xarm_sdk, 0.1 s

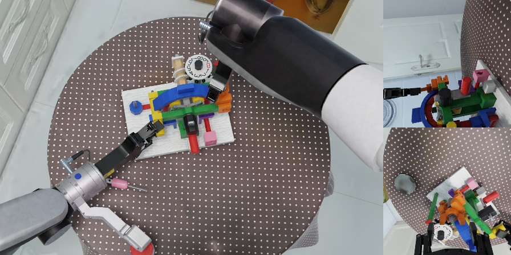R 513 -38 198, 7 7 -100, -90 42 -3, 58. L 435 81 122, 70 -70 -13, -3 16 -99, 16. Camera 123 -6 1075, 32 2 -95, 6 -100 0
right.set_servo_cartesian([513.3, -38.2, 197.6, -178.2, 5.0, -115.0])
right.set_gripper_position(716)
left.set_servo_cartesian([435.4, 81.0, 122.5, -97.7, 4.9, -135.6])
left.set_gripper_position(193)

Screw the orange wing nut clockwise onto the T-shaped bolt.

right.set_servo_cartesian([512.2, -39.3, 190.3, -178.3, 4.9, -115.1])
right.set_gripper_position(659)
left.set_servo_cartesian([435.3, 81.2, 122.4, -97.7, 4.8, -135.7])
left.set_gripper_position(0)
